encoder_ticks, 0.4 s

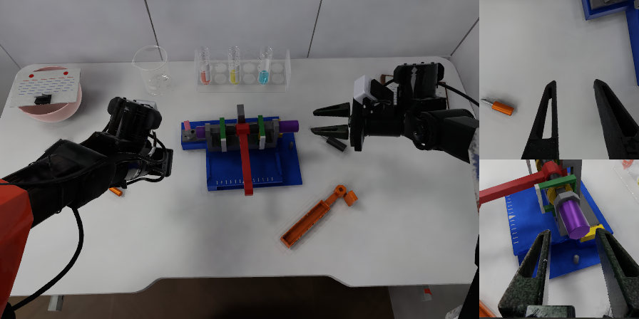R joints 4 121 -79 2 66 -43, 435 -144 143, 22 91 -34, 97 -24 0, 35. L joints -23 107 -73 23 8 -13, 376 182 105, 53 -9 -85, -16 -99 1, 29. Camera 68 17 696, 46 -1 -89, -1 -100 0
2091,3420,1147,2074,2795,1559,35,1781,3264,1217,2309,2137,1897,29

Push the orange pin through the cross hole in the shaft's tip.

2091,3420,1146,2074,2795,1560,35,1789,3276,1196,2367,2158,2077,28
